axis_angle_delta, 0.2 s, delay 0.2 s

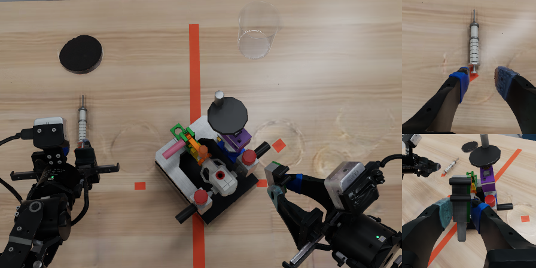R 244 -108 227, 64 67 -38, 61 -74 -27, 18. L 357 199 63, 73 -1 -68, 4 -100 5, 26. Camera 129 -4 816, 30 -1 -95, -4 -100 0

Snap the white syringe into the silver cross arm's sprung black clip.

right position: 0.1 0.0 0.1; rotation: 0.99 0.08 -0.11 0.6; gripper: 0.0
left position: 1.5 0.3 -1.0; rotation: 0.56 0.83 0.04 3.6; gripper: 2.7
